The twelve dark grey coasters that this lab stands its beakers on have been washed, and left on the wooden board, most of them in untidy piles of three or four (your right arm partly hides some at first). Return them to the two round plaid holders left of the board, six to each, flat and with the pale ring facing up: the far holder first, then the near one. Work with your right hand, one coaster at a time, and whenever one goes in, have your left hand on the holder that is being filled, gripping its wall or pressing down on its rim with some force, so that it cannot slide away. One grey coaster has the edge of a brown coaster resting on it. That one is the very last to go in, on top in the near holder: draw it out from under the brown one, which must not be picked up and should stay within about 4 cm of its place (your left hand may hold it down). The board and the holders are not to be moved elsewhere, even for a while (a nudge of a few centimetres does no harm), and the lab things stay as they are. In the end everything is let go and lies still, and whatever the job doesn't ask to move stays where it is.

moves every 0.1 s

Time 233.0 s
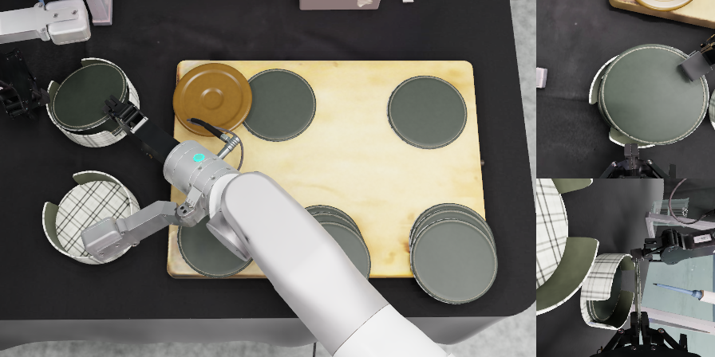C573 R439704333428534561474406522004e538671233 L414714339525597506525500403000e353634272

R496516504 L499505498
R496515504 L499505498
R496510503 L499505498
R496506503 L499505498
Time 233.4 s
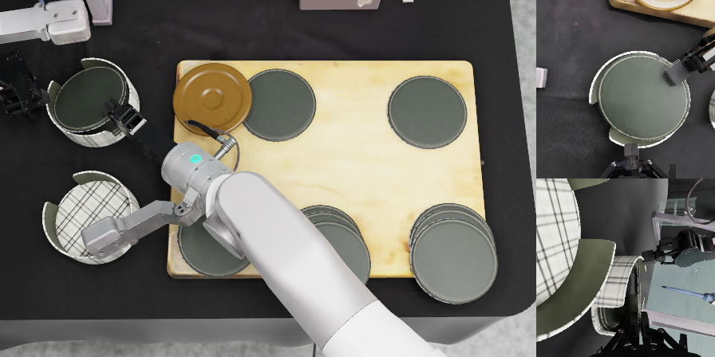C573 R438709334428534561474406522004e536672235 L414714339525597506525500403000e353634272

R497505503 L499505498
R498505502500500500518 L499505498
R500505501500500500518 L499505498
R502503499500500500514 L499505498
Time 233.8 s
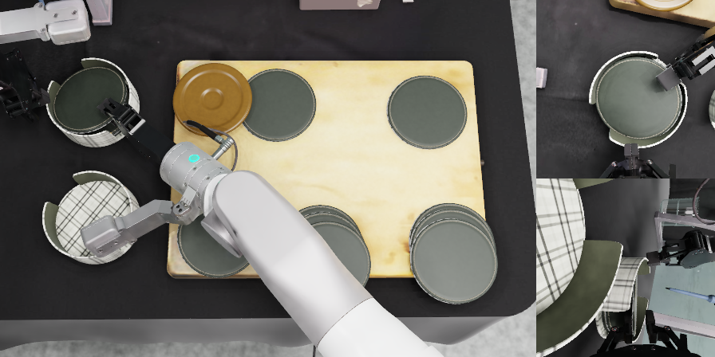C573 R437710335428534561474406522018e535672235 L414714339525597506525500403000e353634272

R503502497 L499505498
R508500493 L499505498
R512498490 L499505498
R516488488 L499505498
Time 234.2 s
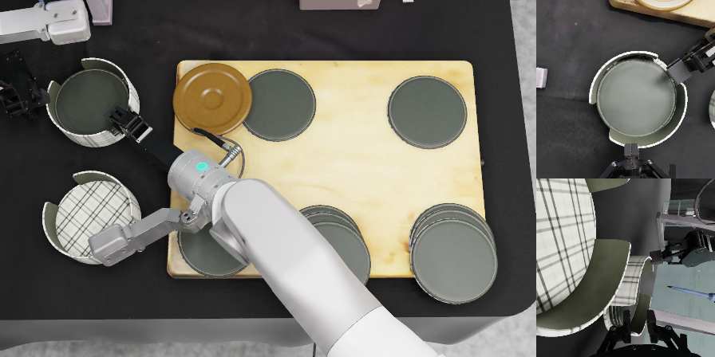C573 R440710332428535560474406523019e538671232 L414714339525597506525500403000e353634272

R517479488 L499505498
R520476486501503500500 L499505498
R522478483502506500500 L499505498
R524487477501506501500 L499505498
